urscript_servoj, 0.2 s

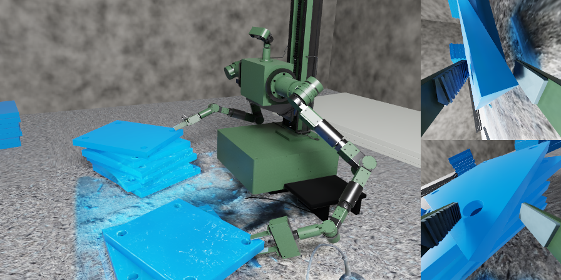R joints 70 -81 -74 -126 26 40 7, 397 -394 245, 93 1 -37, -11 -94 -31, 86. L joints -51 -48 76 -77 34 -49 30, 349 648 79, 79 -47 -39, -34 19 -92, 64. Camera 938 1742 965, -32 -88 -34, -94 34 0
servoj([1.2163, -1.4190, -1.2955, -2.2013, 0.4542, 0.7018, 0.1237]) # right
rq_move(0) # right
servoj([-0.8885, -0.8350, 1.3301, -1.3401, 0.5921, -0.8559, 0.5210]) # left
rq_move(65) # left

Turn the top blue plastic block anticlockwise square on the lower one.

servoj([-0.8860, -0.8344, 1.3285, -1.3436, 0.5928, -0.8538, 0.5197]) # left
rq_move(188) # left
